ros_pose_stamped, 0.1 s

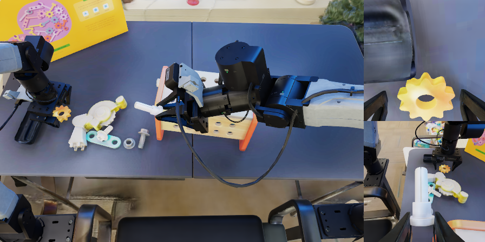R 202 76 213, 6 92 -40, 100 -7 0, 25. L 325 390 11, -1 0 -100, 98 -21 -1, 78. Camera -71 52 670, 48 -3 -88, -4 -100 1
right_pose: {position: {x: 0.2022, y: 0.0758, z: 0.2130}, orientation: {x: -0.610, y: -0.571, z: -0.403, w: 0.374}}
right_gripper: {position: 0.0253}
left_pose: {position: {x: 0.3248, y: 0.3899, z: 0.0113}, orientation: {x: -0.779, y: -0.627, z: 0.005, w: 0.003}}
left_gripper: {position: 0.0778}

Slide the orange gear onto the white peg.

right_gripper: {position: 0.0000}
left_pose: {position: {x: 0.3248, y: 0.3899, z: 0.0113}, orientation: {x: -0.777, y: -0.629, z: 0.003, w: 0.000}}
left_gripper: {position: 0.0725}
